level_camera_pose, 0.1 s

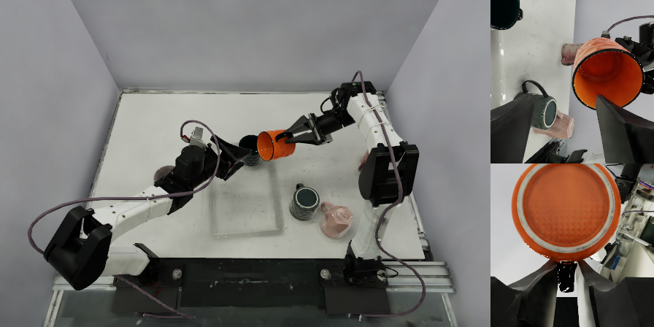R 120 698 505, -87 48 -14, 31 30 -90, 15. L -15 755 475, 64 28 72, 34 -94 6, 61. Camera 962, -1 86 51, 100 1 0
R530675376413548486531530410015 L496689369564528572534406506061

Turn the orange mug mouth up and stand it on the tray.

R530675376413548486531530410000 L502688372564526572533406505062
